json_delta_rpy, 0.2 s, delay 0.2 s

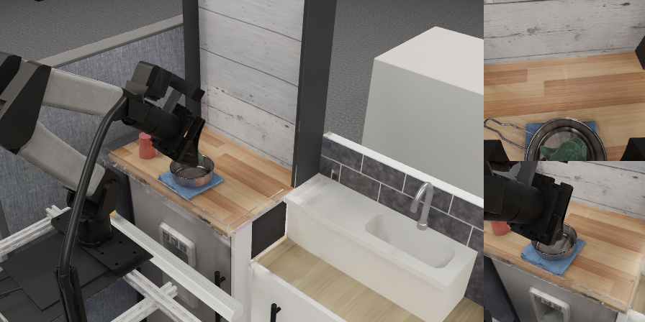R 252 18 60, 76 -8 -65, -11 -99 -1, 38. Camera -427 -743 730, 62 56 -55, 67 -74 1

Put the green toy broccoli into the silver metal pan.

{"arm": {"position": {"x": 2.9, "y": 0.3, "z": -4.2}, "rotation": {"roll": -0.1, "pitch": -0.3, "yaw": -0.2}, "grip": 0.26}}
